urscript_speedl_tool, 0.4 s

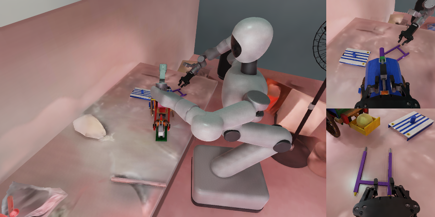R 145 959 1374, -68 54 -49, -60 -2 80, 26. L -2 761 1063, 3 51 86, 100 0 -4, 24. Camera 1016, 0 66 75, 100 0 0

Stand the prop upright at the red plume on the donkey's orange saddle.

speedl(in_tool([-0.047, 0.015, -0.041, -0.13, 0.07, 0.12]), a=5) # right
rq_move(164) # right
speedl(in_tool([0.000, 0.000, 0.000, 0.00, 0.00, 0.00]), a=5) # left
rq_move(169) # left
